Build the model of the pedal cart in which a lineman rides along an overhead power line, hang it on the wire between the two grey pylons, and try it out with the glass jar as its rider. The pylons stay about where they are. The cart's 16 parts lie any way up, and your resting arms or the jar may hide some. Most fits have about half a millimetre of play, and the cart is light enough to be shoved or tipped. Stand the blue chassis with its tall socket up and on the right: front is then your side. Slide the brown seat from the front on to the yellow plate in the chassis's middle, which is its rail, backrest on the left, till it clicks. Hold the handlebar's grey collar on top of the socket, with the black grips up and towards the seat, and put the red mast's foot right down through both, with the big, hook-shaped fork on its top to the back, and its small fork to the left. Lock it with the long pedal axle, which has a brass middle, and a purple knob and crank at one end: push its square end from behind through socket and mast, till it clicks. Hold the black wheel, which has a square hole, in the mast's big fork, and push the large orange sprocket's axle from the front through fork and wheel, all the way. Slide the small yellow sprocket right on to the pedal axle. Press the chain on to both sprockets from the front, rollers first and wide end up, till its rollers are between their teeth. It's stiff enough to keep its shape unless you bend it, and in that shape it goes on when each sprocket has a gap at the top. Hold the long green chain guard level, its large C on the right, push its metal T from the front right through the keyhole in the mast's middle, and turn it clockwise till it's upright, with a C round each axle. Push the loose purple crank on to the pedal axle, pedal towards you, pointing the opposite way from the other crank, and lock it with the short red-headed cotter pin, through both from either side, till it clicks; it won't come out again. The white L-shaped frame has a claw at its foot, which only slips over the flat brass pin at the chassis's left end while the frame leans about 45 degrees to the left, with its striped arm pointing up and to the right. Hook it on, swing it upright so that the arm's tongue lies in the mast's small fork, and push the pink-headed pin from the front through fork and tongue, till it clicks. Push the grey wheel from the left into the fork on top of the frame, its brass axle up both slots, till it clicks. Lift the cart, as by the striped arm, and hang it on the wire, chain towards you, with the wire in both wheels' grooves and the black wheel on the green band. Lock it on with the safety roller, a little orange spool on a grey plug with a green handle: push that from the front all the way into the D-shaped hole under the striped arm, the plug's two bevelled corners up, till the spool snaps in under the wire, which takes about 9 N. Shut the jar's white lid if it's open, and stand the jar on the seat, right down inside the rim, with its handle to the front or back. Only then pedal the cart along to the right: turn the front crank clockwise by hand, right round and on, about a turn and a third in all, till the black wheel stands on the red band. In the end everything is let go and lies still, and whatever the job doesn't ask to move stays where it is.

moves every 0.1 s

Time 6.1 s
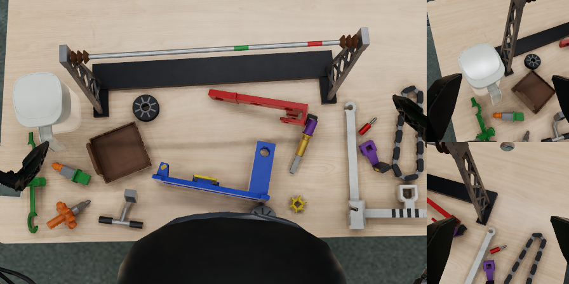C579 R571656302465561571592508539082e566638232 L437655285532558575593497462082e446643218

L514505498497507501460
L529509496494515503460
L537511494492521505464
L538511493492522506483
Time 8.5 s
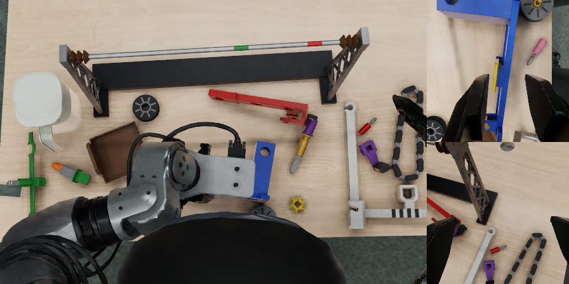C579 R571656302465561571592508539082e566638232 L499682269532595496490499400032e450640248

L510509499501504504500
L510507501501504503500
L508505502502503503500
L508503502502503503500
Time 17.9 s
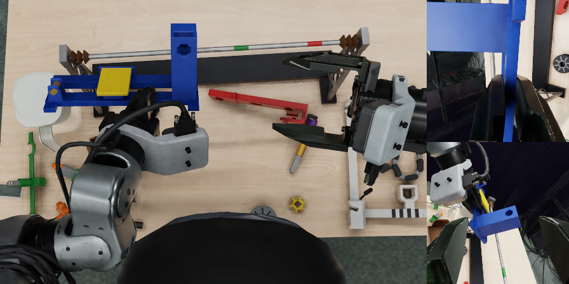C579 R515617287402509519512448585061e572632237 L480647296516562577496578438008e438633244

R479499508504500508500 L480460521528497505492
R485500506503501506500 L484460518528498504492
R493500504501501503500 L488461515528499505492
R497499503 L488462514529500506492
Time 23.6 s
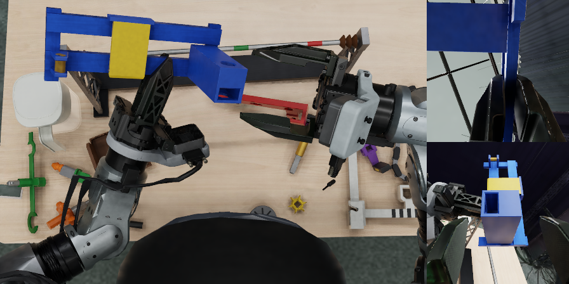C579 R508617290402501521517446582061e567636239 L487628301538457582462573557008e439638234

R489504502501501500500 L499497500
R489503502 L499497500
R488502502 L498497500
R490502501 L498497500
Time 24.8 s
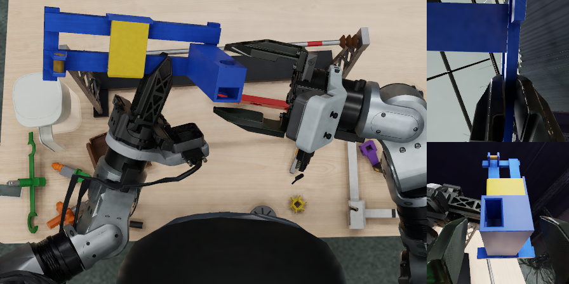C579 R502618291402501522518446582053e564637241 L487627301538456581462572557008e439638234

R498500499500500500460
R497500499500500500460
R498500499500500500464
R498500499500500500464
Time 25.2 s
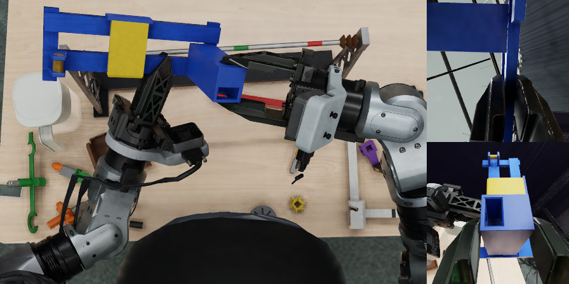C579 R501618291402501522518445582037e564637241 L487627301538456581462572558008e439638234

R498500499500500500464
R498500499
R498500499
R498501499
R498501500
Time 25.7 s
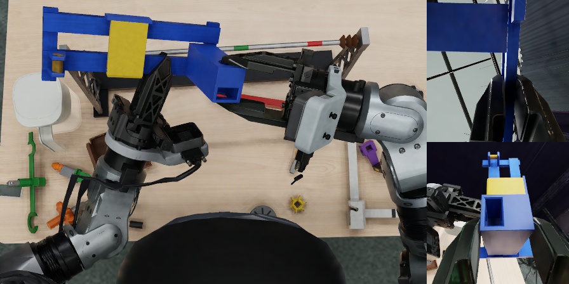C579 R501618291402501522518445582037e564637241 L487627301538455581462572558008e439638234

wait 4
R499500500 L500500500500500500519
L500500500500500500519
L501500500500500500514
R501495500 L501502500
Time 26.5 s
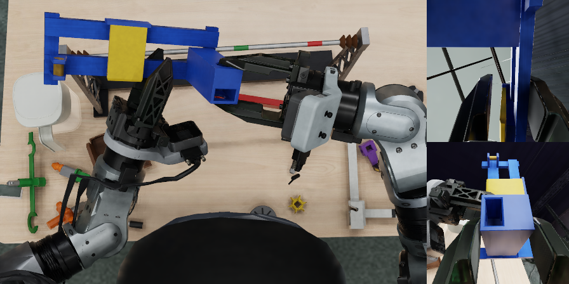C579 R501619291402503522517447583037e563637241 L486626301538454580462571559026e439638234

R501495500503500502490 L499505496
R501495500 L497508492
R501495500 L495512486
R502495502 L493515483
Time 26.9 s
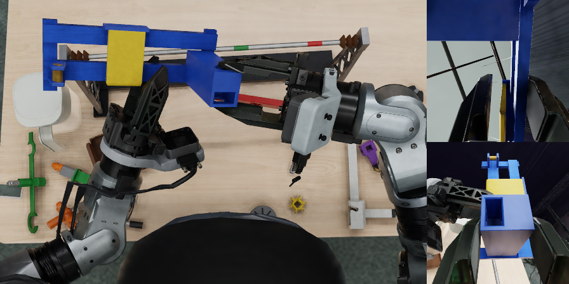C579 R501620290402503520515446583037e563637241 L485627298537453580462571560026e439638232

R502495503501502502490 L495515484
R502494503502502502490 L496514487497501501500
R502494503502502502490 L499511492497501500500
R502494503502502502490 L501509496497501500500
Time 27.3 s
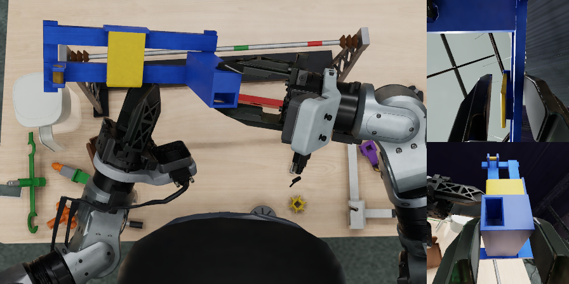C579 R501620290402503520515447583037e564637241 L483629295537452580461570560027e438637229

R514487497497504503490 L502508498496501500500
R526481490493506504490 L502509498496501500500
R524480490494506504490 L501509498496501500500
R522477487492504504490 L501510499495501501500
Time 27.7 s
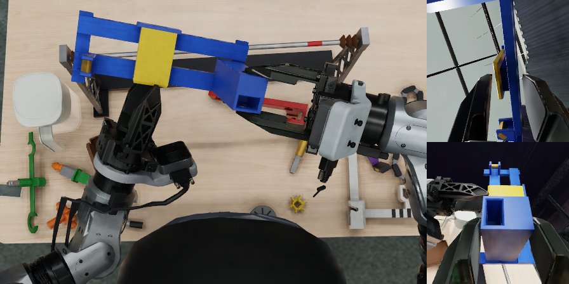C579 R508617288404505526521455587037e568635236 L483628294538450578462569562027e438637229

R527478488488505503490 L501511500495500501500
R534479486483505501490 L500513501494499501500
R535480485482504501490 L499513501494499500500
R536484486482502499490 L501512500494500500500
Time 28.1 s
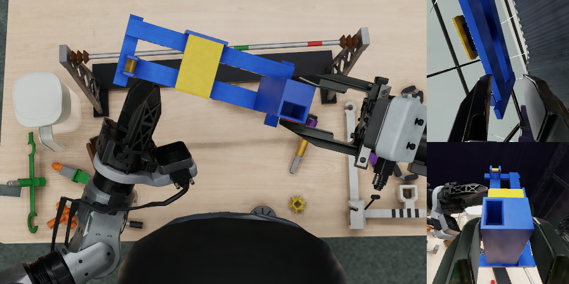C579 R518613285405511530526473592037e575630232 L483628294538450578462569562027e437637229

R538487487482501498490 L500512500494500501500
R538492488482498496490 L500512500494500501500
R539495491482498494490 L501512500494500500500
R537501493483498492490 L501511500494500500500
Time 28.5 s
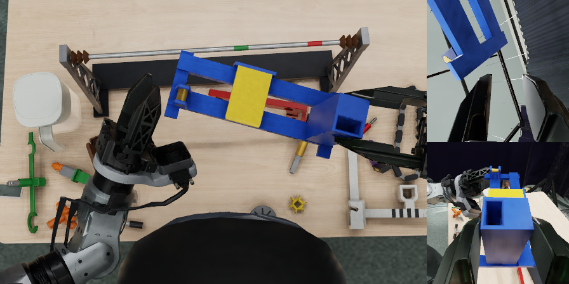C579 R532613280407527523523496597037e582620229 L483628294538451578462569562027e437637229

R534506493484499490490 L501511500494500500500
R528514494486502488490 L500511500495500500500
R523521495487505486490 L500512500495500501500
R513529496492508489490e504489482 L500512500495500501500
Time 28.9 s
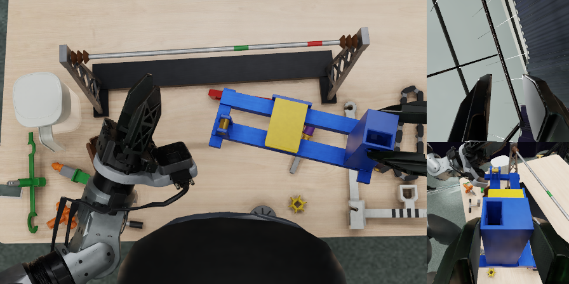C579 R540620277413545519527512596037e585614226 L483628294538450578463569562027e437637229

R504534495497509492490e500499477 L500512501494500501500
R498534496501509494490 L500512501494500501500
R491531496504508495490 L500512501494500501500
R489533499504510495490 L501512501494500500500
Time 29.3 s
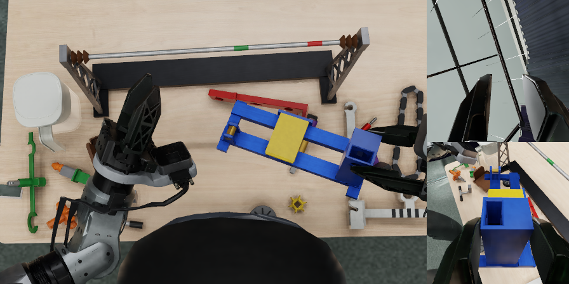C579 R539634275419552529540512591037e584616218 L483628294538451578462569562027e437637229

R487533499503509495490 L501512501494500500500
R484533498503508496490 L501512501494500500500
R483535498503508497490 L501512500494500501500
R482534497503507498490 L500512500494500501500
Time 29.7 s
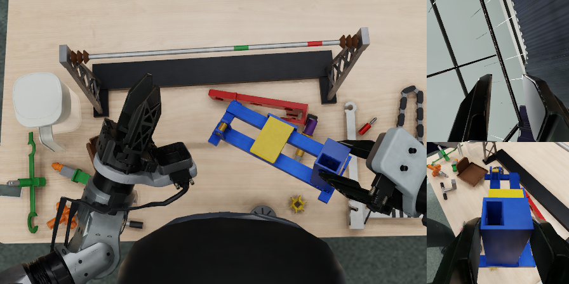C579 R534647275426555539552509585037e580622213 L483628294538452579462570561027e437637229

R480533497504506498490 L501510500496500501500
R479533497505505499490 L501508500496500500500
R478532497505504500490 L501508500496500500500
R478533498505503500490 L501507500496500500500
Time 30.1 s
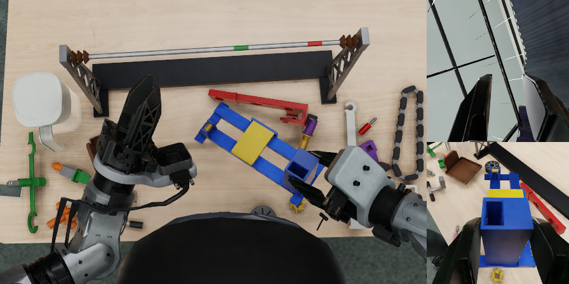C579 R527659274430554547559506581037e574628210 L483629294538452579462570560027e437637229

R478534498504503500490 L501507500497500500500
R477533497504503501490 L501507499497500500500
R476531497504501501490 L501507499497500501500
R477528498504500501490 L501507499497500501500
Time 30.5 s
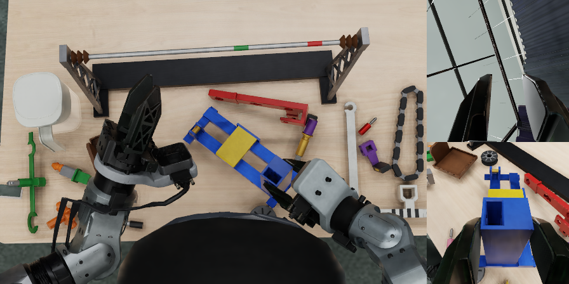C579 R521673274434554552563504577037e568634208 L483629294537452579462570560027e438637229

R479524498504500501490 L501507499497500501500
R482519498504500502490 L501507499497500501500
R484513498504499502490 L501507499497501501500
R486509499504498502490 L501507499497501501500
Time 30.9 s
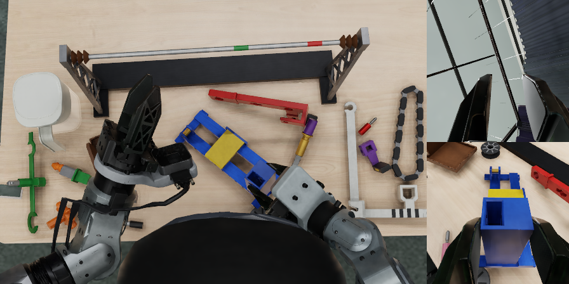C579 R516681274435553554565502576037e563637209 L483629294538452579462570560027e438637229

R487507498503498502490 L501507500497501501500
R489507497 L500508500496500500500
R491507496 L500508500496500500500
R493506495 L500507500497500501500
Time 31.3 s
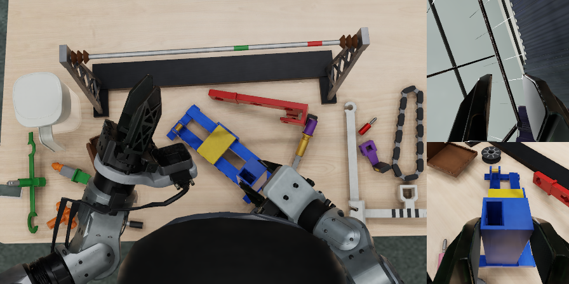C579 R514682275434550556565500576037e562639210 L483629294538452579462570560027e437637229

R494507494 L500507500497500501500
R494508493 L501507500497500501500
R493510493498499500490 L501507500497500501500
R495508493 L501507500497500501500
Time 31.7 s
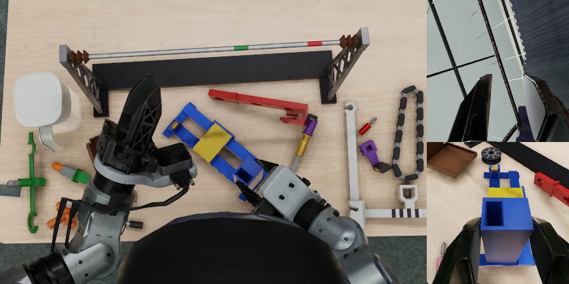C579 R512684276434548557565500576037e560640211 L483629294538452579462570560027e437637229

R497506493 L501507499497500501500
R498505492 L501507499497500501500
R498505492 L501505499
R498505492 L500505499
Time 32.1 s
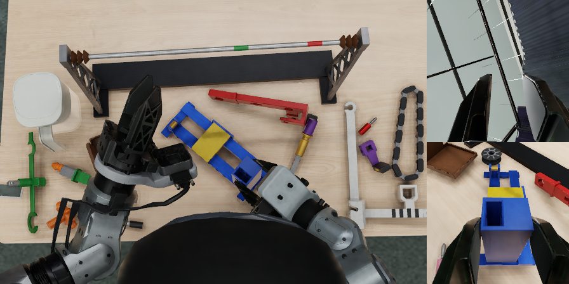C579 R512684276434548557565500576037e560640211 L483629294538453580462571560027e437637229

R498505492 L500505499
R498505492 L500505499
R498505492 L500504499
R498505492 L500504499
R499504493 L500504499
R499504494 L500505499
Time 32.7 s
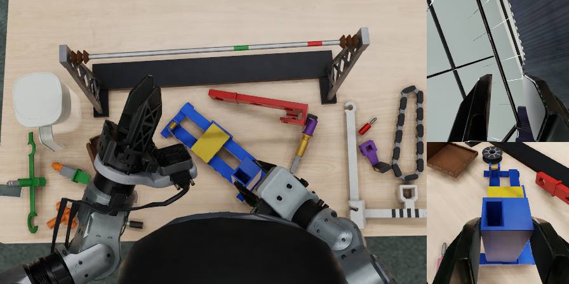C579 R512684276434549557565500576037e560640211 L483629294538453580462571560027e437637229

R499503495 L500505499
R499503495 L501504500
R499502496 L501503500
R499502496 L501503500
R499502496 L501503500
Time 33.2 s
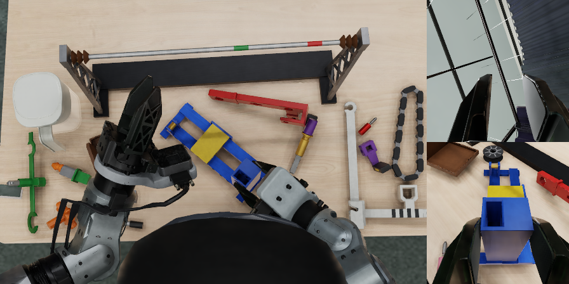C579 R512685275434549556565500576037e560640211 L483630294538454580462571559027e437637228

R499502496 L501503499
R499502496 L501503499
R499501496 L500502500
R499501496 L500502500
R499501497 L500502500
R499501498 L500502500
R499501498 L500502500
R500501497 L500502500
R499501497
R499501498
R499501498
R499501498
R499501498
R499504497500499501490
R499506496501499502490
R499505496
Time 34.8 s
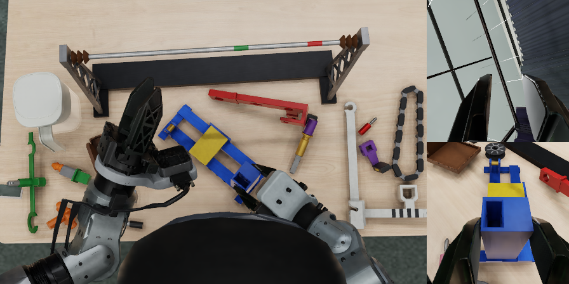C579 R512686274433549556564501576037e560640211 L483631294538455581462571558027e437637228

R500505497502499502490
R500506498502499503490
R499506498502499503490
R499504499
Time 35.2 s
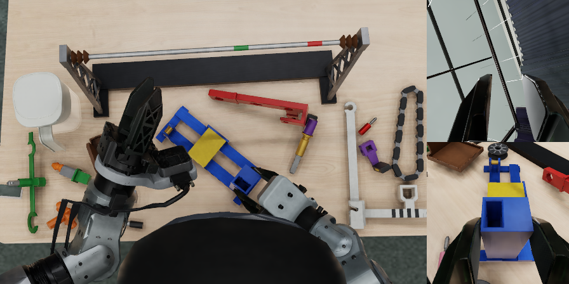C579 R512688273431545556563500578037e559640211 L483631294538455581462571558027e437637228

R500505499
R501505499500500501490
R501506498
R502506498
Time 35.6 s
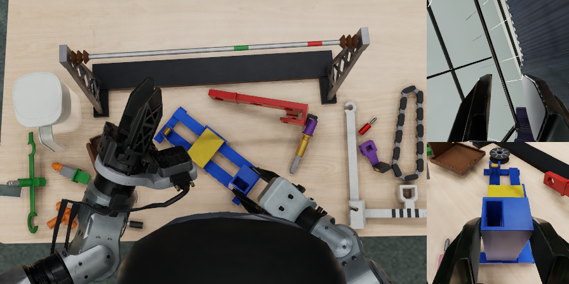C579 R511688273429542557562500578037e559641212 L483631294538455581462571558027e437637228

R502506499
R502505499
R502505499
R502505499
R502505499
R502505499
R502505499
R502505499 L494500502501497497500
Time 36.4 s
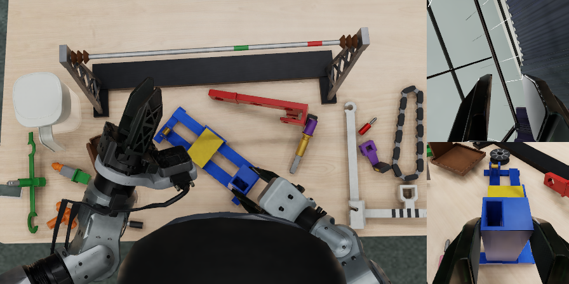C579 R511688273429542557562500578037e559641212 L483631294538455581462571558027e437637228

R502505499 L488500505503493495500
R502505499 L483499507504490494500
R502505499 L481498508505489494500
R502505499 L473499510505488490500
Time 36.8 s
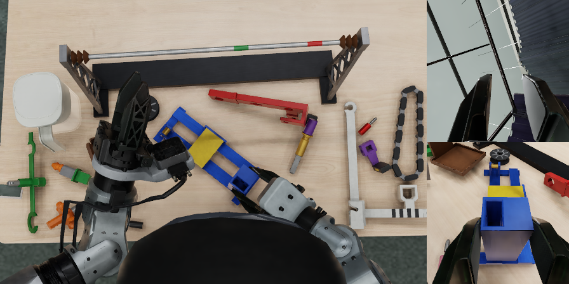C579 R511688273429542557562500578037e559641212 L478631296526449582461572557027e441640228

R502505499 L465500512506486486500
R502505499 L459503512505487482500
R502505499 L457505510504488480500
R502505499 L458507507501492478500
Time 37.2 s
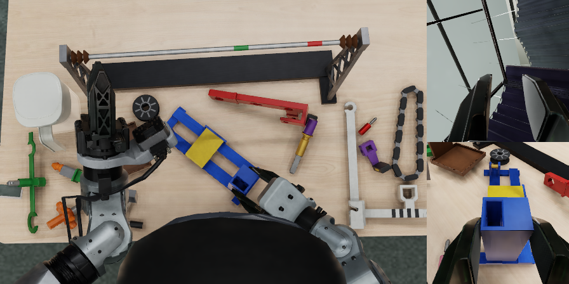C579 R511688273429542557562500578037e559641212 L465633300503443582469578555027e445643227

R502505499 L460509505500494476500
R502505499 L463510502499498476500
R502505499 L465511501498499476500
R502505499 L468511499497501476500
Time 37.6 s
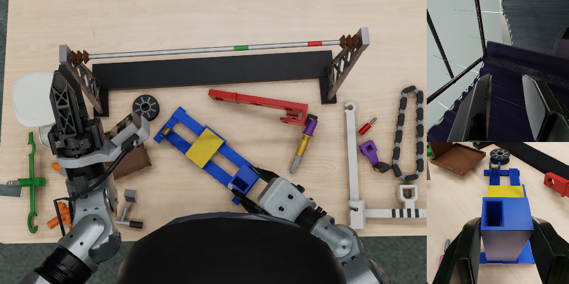C579 R511688273429542557562500578037e559641212 L454637301486447584487585552027e445643225

R502505499 L470511498496502476500
R502505499 L473511497495503477500
R502505499 L475512496494503477500
R502505499 L478513495493504477500
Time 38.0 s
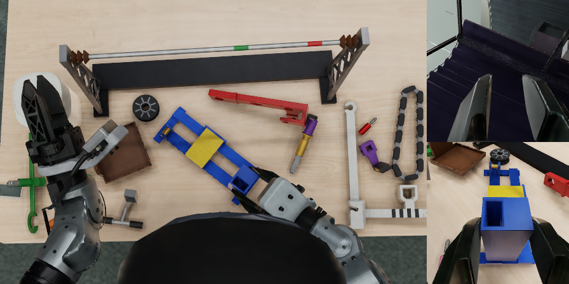C579 R511688273429542557562500578037e559641212 L444643299474462589515589543027e442640219

R502505499 L481514494492504477500
R502505499 L483514494491504478500
R502505499 L485515493491503479500
R502505499 L487515493490503479500
